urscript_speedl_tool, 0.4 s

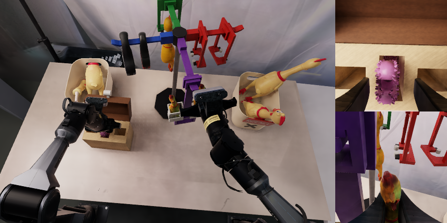R 118 525 329, -13 34 93, 98 -10 17, 11. L -238 744 294, 2 98 18, 100 0 -9, 54. Camera 902, 2 90 44, 100 -2 0

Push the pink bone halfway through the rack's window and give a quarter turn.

speedl(in_tool([-0.022, -0.002, 0.007, 0.00, 0.00, 0.00]), a=5) # right
rq_move(255) # right
speedl(in_tool([-0.001, -0.001, 0.015, 0.00, -0.06, -0.01]), a=5) # left
rq_move(116) # left
